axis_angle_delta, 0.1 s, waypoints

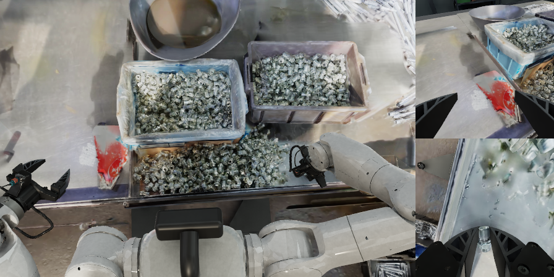R 264 -390 17, -2 0 -100, 93 36 -1, 14. L 258 406 229, 75 -32 -58, -40 -91 -2, 90. Camera 17 -37 1169, 32 -1 -95, -4 -100 -1

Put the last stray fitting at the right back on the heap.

right position: 0.0 -0.2 0.6; rotation: -0.88 -0.36 0.31 0.2; gripper: 0.0
